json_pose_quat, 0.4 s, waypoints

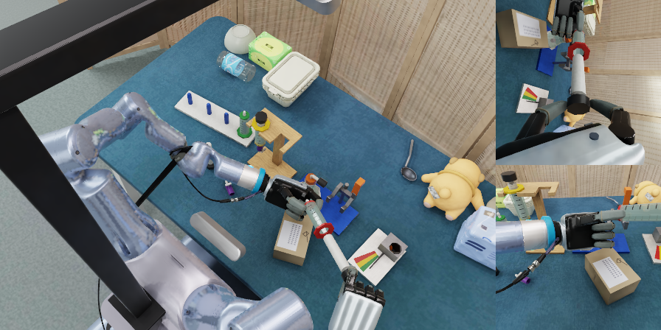R 245 -265 256, 78 48 -39, 38 13 92, 29, tips 3 73 131, 5 126 139, -7 87 84, -25 86 81, -44 91 80. L 339 -97 192, -29 -81 51, 68 -55 -48, 29, tips -1 68 136, 1 121 144, 11 83 87, 29 84 82, 48 90 80. Camera -112 -302 1196, 38 34 -86, 67 -74 0
{"right": {"position": [0.245, -0.265, 0.256], "rotation": [0.249, 0.438, 0.709, 0.493], "gripper": 0.029, "thumb": [0.003, 0.073, 0.131], "index": [0.005, 0.126, 0.139], "middle": [-0.007, 0.087, 0.084], "ring": [-0.025, 0.086, 0.081], "little": [-0.044, 0.091, 0.080]}, "left": {"position": [0.339, -0.097, 0.192], "rotation": [0.268, 0.305, 0.391, -0.826], "gripper": 0.029, "thumb": [-0.001, 0.068, 0.136], "index": [0.001, 0.121, 0.144], "middle": [0.011, 0.083, 0.087], "ring": [0.029, 0.084, 0.082], "little": [0.048, 0.090, 0.080]}}

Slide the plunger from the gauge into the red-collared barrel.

{"right": {"gripper": 0.000, "index": [0.005, 0.125, 0.138]}, "left": {"position": [0.338, -0.098, 0.195], "rotation": [0.269, 0.304, 0.388, -0.827], "gripper": 0.000, "index": [0.001, 0.120, 0.144]}}
